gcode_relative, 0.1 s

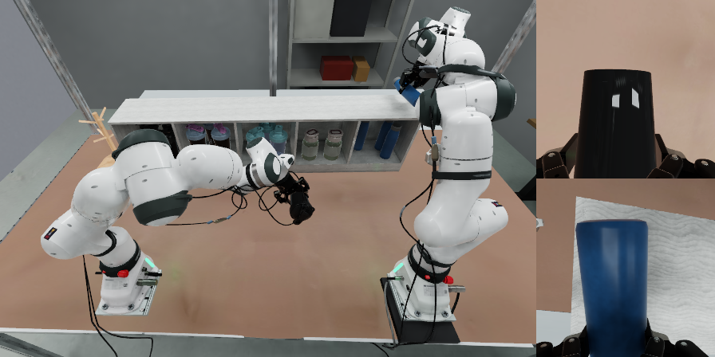R 724 -620 404, 19 16 -97, -21 97 11, 52. L 285 -114 120, -1 -52 -85, 15 -84 52, 77. Camera -441 -3 967, 71 2 -70, 2 -100 -1

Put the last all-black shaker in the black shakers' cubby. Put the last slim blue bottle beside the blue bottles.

T1 G91 G1 X-1.1 Y-1.0 Z1.6 A1.6 B-0.8 C0.8 S11.2
T2 G91 G1 X5.3 Y11.7 Z6.6 A-2.3 B0.4 C1.4 S37.2
